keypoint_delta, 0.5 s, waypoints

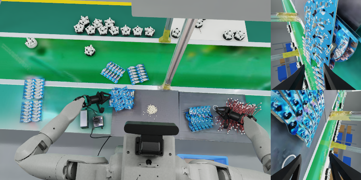R 574 1348 348, -77 42 48, -36 -91 22, 49. L -194 1340 446, 83 45 34, -41 90 -18, 33. Camera 1424, 0 94 35, 100 0 0

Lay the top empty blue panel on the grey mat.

R474533519501504501498495503 L522452472517483493512470487
